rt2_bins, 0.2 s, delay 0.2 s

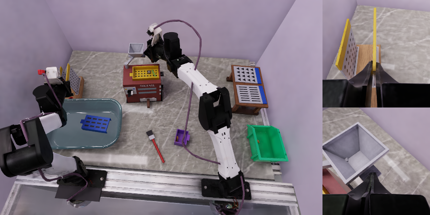R 566 83 207, 59 78 -23, 79 -61 -2, 0. L 394 441 154, 98 17 -13, 17 -99 0, 4. Camera -104 -37 849, 49 3 -87, 7 -100 1

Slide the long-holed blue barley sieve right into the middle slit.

0 126 124 127 127 129 128 255 129 128 128 128 128 128 255
